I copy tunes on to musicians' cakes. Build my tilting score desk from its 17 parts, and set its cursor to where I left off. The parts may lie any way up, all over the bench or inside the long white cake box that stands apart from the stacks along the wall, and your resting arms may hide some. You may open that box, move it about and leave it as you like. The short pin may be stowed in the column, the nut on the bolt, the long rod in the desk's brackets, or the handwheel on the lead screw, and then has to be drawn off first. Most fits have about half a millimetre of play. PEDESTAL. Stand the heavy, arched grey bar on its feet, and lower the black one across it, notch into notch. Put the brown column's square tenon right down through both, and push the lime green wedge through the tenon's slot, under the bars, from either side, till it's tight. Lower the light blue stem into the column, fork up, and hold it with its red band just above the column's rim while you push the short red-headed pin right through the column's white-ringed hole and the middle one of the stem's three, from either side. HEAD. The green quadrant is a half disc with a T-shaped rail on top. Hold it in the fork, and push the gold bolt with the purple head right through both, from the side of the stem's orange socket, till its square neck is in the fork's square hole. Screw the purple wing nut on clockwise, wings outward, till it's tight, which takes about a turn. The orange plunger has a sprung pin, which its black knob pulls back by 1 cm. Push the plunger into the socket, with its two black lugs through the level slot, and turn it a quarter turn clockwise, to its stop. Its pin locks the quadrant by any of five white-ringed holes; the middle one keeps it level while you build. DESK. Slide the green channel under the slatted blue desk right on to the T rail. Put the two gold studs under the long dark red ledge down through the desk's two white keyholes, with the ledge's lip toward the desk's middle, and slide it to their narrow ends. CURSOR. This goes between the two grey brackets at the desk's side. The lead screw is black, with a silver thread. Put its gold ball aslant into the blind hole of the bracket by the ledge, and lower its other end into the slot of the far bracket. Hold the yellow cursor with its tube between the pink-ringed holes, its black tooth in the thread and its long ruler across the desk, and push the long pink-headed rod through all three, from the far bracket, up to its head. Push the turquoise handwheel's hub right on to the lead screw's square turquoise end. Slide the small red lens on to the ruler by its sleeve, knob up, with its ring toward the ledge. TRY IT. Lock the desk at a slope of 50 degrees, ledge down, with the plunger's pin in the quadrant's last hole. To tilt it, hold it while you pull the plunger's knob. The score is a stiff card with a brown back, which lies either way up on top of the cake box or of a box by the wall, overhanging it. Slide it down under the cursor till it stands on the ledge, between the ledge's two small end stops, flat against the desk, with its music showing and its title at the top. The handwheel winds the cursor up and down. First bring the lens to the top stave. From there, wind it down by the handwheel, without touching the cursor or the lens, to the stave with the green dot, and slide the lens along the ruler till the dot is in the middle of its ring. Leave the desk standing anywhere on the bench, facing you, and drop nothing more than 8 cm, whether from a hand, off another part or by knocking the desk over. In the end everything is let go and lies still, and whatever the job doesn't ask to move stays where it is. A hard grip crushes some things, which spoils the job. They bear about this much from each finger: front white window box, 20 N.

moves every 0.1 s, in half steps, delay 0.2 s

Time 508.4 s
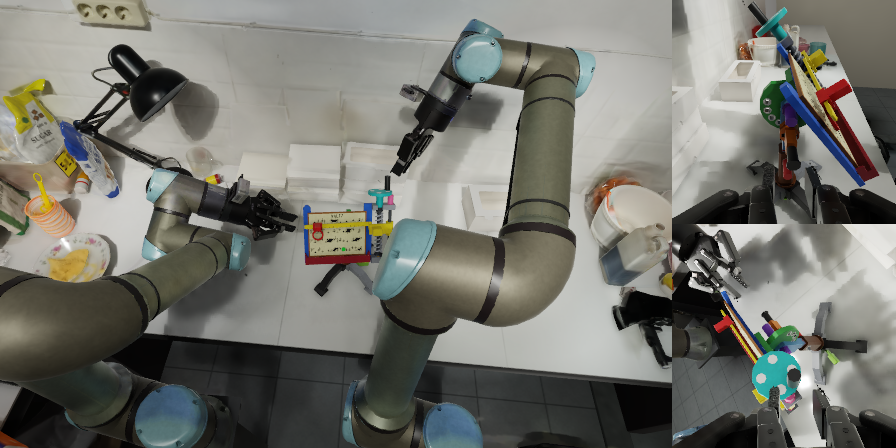C556 R538670402458584465550553568029 L478702388587550504504501400027

R484512501500498502500
R490506500
R494508498
R494510496
